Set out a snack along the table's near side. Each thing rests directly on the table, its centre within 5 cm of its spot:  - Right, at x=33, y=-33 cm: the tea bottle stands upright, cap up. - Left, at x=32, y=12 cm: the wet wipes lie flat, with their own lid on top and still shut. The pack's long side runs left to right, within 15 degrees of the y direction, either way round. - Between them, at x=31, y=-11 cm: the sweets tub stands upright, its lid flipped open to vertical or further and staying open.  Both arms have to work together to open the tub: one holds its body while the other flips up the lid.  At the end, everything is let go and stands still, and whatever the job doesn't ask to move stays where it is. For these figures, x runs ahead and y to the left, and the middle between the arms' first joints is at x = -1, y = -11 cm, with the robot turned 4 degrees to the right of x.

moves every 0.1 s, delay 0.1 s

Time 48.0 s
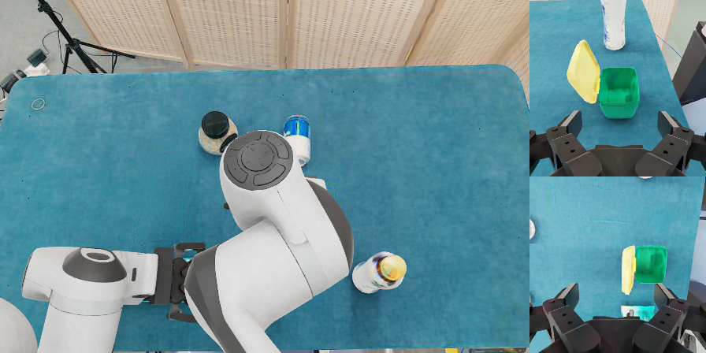C569 R496671287500600500502500400085e549555194 L475699267580560500500500400085e434556212

done
